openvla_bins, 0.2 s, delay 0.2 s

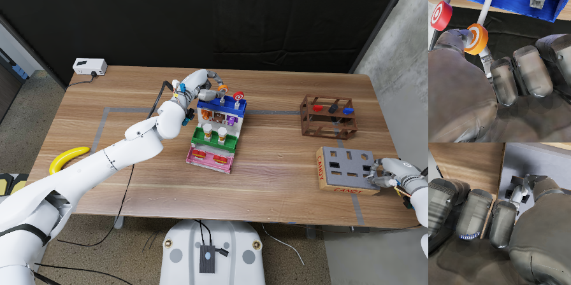R 552 118 808, 0 45 89, -59 72 -37, 5, tips -55 -157 225, -55 -168 225, -28 -145 132, -7 -147 129, 13 -153 122. L 32 -183 777, 68 17 72, -25 -86 44, 8, tips -62 158 214, -63 176 216, -33 152 123, -12 153 120, 8 159 113. Camera 848, 0 -46 -89

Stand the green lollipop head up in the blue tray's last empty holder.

128 117 109 129 128 128 0 128 128 128 128 128 128 128 128 128 128 128 128 128 128 128 128 130 132 128 128 128 0 128 128 128 128 128 128 128 128 128 128 128 128 128 128 128
